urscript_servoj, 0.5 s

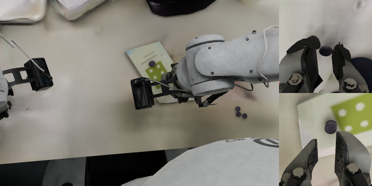R joints -6 -72 -32 -100 -27 -5 61, 267 -55 47, -1 -1 -100, 99 17 -1, 18. L joints 24 -21 21 -106 45 -14 -45, 233 353 26, -2 0 -100, -94 -34 1, 13. Camera 139 196 842, 14 -20 -97, -3 -98 20
servoj([-0.1118, -1.2484, -0.5653, -1.7413, -0.4666, -0.0874, 1.0578]) # right
rq_move(216) # right
servoj([0.4223, -0.3594, 0.3586, -1.8580, 0.7877, -0.2424, -0.7778]) # left
rq_move(228) # left

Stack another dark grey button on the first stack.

servoj([-0.0601, -0.9994, -0.5886, -1.9781, -0.5010, 0.0241, 1.0787]) # right
rq_move(215) # right
servoj([0.3646, -0.4427, 0.3045, -1.9630, 0.6790, -0.1610, -0.9505]) # left
rq_move(237) # left
